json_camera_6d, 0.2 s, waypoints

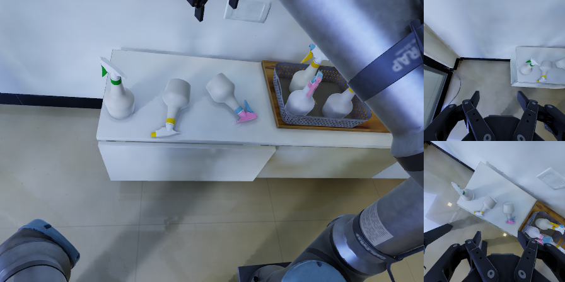R 9 -281 580, -14 43 89, 81 -47 35, 87. L -474 -143 373, -22 5 97, 98 -2 22, 88. Camera 734, 17 -53 -83
{"right": {"position": [0.009, -0.281, 0.580], "rotation": [-0.569, -0.772, 0.285, 0.810, -0.466, 0.354], "gripper": 0.087}, "left": {"position": [-0.474, -0.143, 0.373], "rotation": [-0.027, -0.999, 0.045, 0.975, -0.016, 0.220], "gripper": 0.088}}

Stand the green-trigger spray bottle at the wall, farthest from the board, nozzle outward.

{"right": {"position": [-0.169, -0.274, 0.648], "rotation": [-0.796, -0.497, 0.346, 0.605, -0.644, 0.469], "gripper": 0.087}, "left": {"position": [-0.474, -0.143, 0.373], "rotation": [-0.027, -0.999, 0.045, 0.975, -0.016, 0.220], "gripper": 0.088}}
